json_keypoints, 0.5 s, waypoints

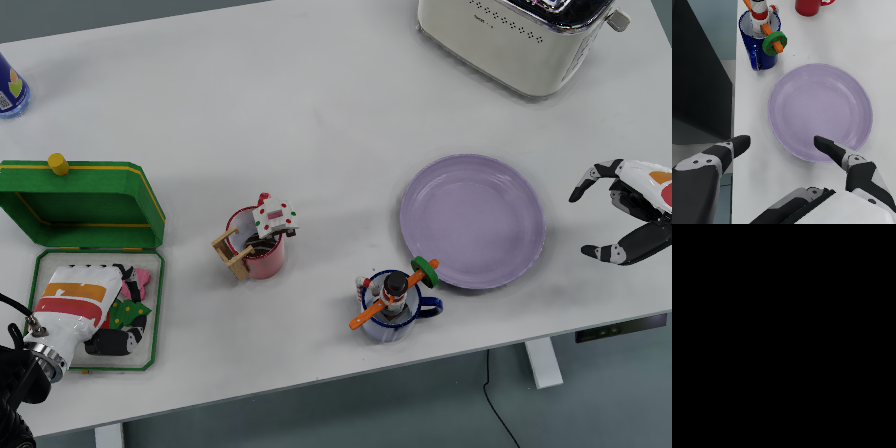R 403 -322 183, 7 67 -74, 100 -5 4, 54, tips -7 93 205, -9 170 211, -16 119 145, -37 124 145, -55 128 144. L 418 209 83, -1 -40 -92, 99 -14 5, 20, tips -16 124 184, -11 172 184, 1 134 131, 21 141 129, 39 150 128. Camera 148 9 948, 37 -7 -93, -18 -98 0
{"right": {"points": [395.1, -403.0, 271.0, 366.2, -320.4, 181.0, 439.8, -324.1, 184.2], "thumb": [-7.4, 93.4, 205.1], "index": [-8.9, 169.8, 211.5], "middle": [-16.1, 118.9, 144.7], "ring": [-36.5, 123.5, 144.8], "little": [-54.9, 128.1, 144.2]}, "left": {"points": [419.2, 256.9, 193.3, 437.7, 206.5, 84.2, 398.3, 211.9, 82.3], "thumb": [-16.3, 123.9, 183.6], "index": [-10.7, 172.3, 183.5], "middle": [1.2, 134.2, 131.1], "ring": [20.7, 141.0, 129.5], "little": [38.6, 149.8, 128.2]}}

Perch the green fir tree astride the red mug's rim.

{"right": {"points": [395.0, -403.1, 271.0, 363.1, -320.4, 180.7, 442.9, -324.3, 184.3], "thumb": [-7.4, 93.5, 205.1], "index": [-8.9, 169.5, 211.4], "middle": [-16.1, 119.0, 144.5]}, "left": {"points": [437.2, 251.8, 209.2, 460.9, 153.0, 144.5, 441.1, 152.0, 141.9], "thumb": [-16.3, 123.7, 183.6]}}
